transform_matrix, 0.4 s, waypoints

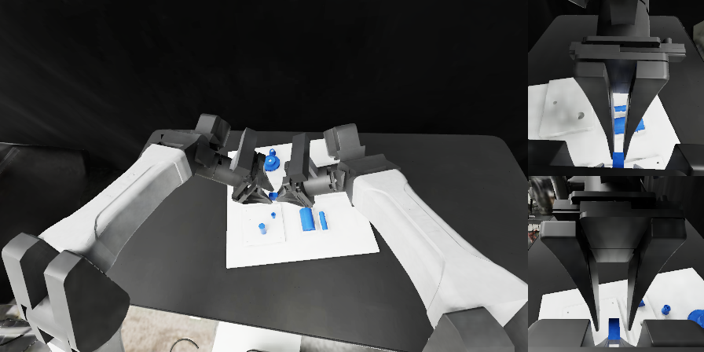R 438 13 110, 1 91 -42, 100 -2 -1, 9. L 438 43 117, 0 -85 -53, -100 0 1, 31. Camera 188 -39 598, 53 17 -83, 13 -98 -12
right matrix: 0.015 1.000 0.013 0.438 0.420 -0.018 0.907 0.013 0.907 -0.008 -0.420 0.110; gripper: 0.009
left matrix: 0.007 -1.000 -0.002 0.438 -0.527 -0.002 -0.850 0.043 0.850 0.007 -0.527 0.117; gripper: 0.031

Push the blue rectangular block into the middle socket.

right matrix: 0.016 1.000 0.015 0.438 0.420 -0.020 0.907 0.013 0.907 -0.008 -0.420 0.110; gripper: 0.000
left matrix: 0.009 -1.000 -0.004 0.438 -0.526 -0.001 -0.850 0.043 0.850 0.010 -0.526 0.115; gripper: 0.000
